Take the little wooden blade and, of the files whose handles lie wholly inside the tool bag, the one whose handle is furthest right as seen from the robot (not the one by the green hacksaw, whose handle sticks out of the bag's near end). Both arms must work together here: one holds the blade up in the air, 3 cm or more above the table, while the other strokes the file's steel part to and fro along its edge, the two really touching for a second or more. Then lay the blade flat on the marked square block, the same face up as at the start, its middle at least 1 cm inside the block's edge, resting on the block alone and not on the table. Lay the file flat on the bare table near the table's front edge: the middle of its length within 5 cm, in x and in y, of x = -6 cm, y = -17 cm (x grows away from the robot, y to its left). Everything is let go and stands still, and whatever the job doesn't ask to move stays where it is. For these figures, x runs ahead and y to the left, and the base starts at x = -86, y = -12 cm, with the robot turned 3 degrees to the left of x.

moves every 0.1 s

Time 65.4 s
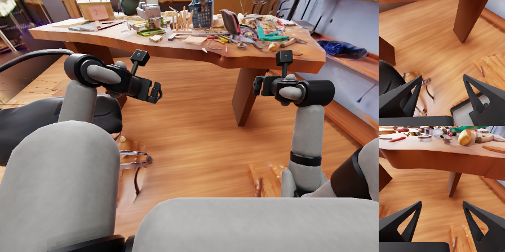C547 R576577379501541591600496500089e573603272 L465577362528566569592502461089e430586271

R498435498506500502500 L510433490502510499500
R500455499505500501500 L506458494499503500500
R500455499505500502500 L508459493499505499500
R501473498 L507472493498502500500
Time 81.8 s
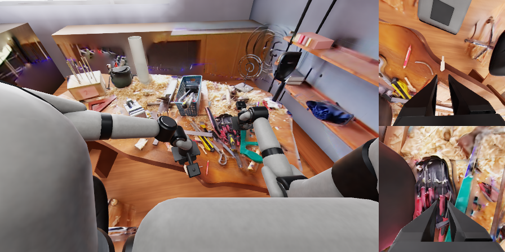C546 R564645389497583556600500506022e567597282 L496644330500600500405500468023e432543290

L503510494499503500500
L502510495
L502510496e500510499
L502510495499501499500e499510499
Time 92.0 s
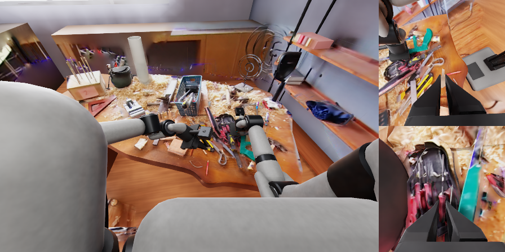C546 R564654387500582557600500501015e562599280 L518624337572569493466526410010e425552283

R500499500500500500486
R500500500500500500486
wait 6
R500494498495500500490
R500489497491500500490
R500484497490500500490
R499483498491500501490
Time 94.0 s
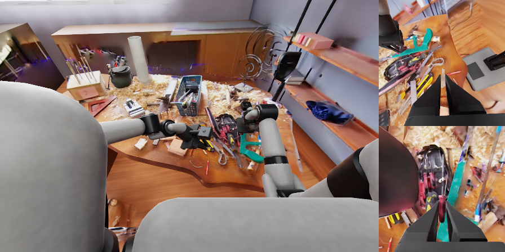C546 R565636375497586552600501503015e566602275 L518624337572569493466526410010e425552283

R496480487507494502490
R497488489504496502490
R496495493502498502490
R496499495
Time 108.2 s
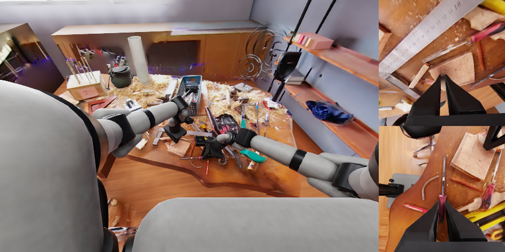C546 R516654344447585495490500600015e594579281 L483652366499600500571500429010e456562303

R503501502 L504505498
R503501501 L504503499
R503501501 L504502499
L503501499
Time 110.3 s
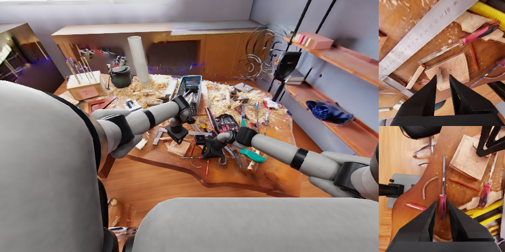C546 R516651344447585495491500600025e596577281 L485650364501600499570498428027e454561302

R509466500 L486461497
R516459499 L481455497
R520453498 L479454495
R519460501 L482463495
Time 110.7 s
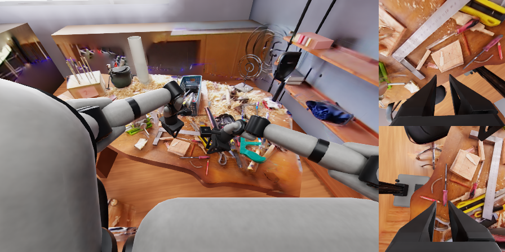C546 R521636343447585495491500600025e603569280 L480634362501600499569499428027e445554300

R516470502 L486473497e487472497
R508486499 L493487498e495480499
R503494499 L495492503
R501496501 L497495504
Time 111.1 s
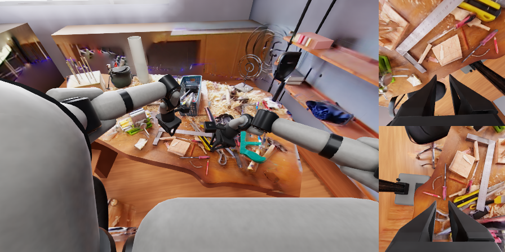C546 R524631343448585495491500600025e606565279 L478630360501600498569498428027e443548300

R501496501 L498497503
R500497501 L498497503
R500498501 L498497503
L498497502
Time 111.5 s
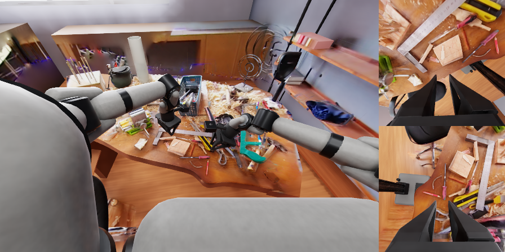C546 R524631343448585495491500600025e606564279 L477629361500600499570499428027e443548300

L499498501
hold
hold
hold
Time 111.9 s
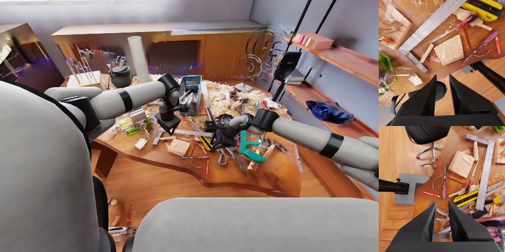C546 R524631343448585495491500600025e606564279 L477629361500600499570499428027e442548300

hold
hold
hold
hold
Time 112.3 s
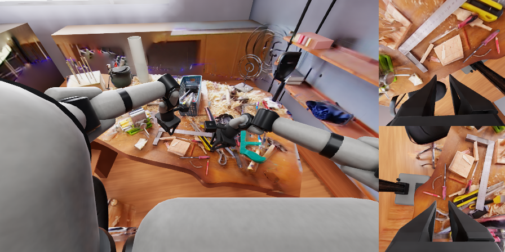C546 R524631343448585495491500600025e606564279 L477629361500600499570499428027e442548300

hold
hold
hold
hold
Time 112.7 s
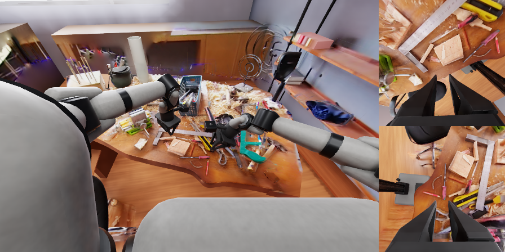C546 R524631343448585495491500600025e606564279 L477629361500600499570499428027e442548300

hold
hold
hold
hold
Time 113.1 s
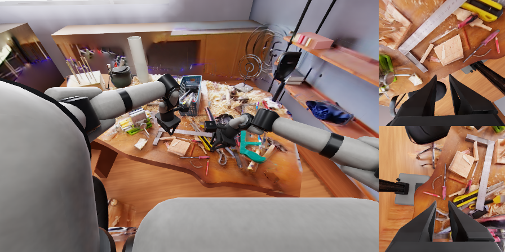C546 R524631343448585495491500600025e606564279 L477629361500600499570499428027e442548300

done
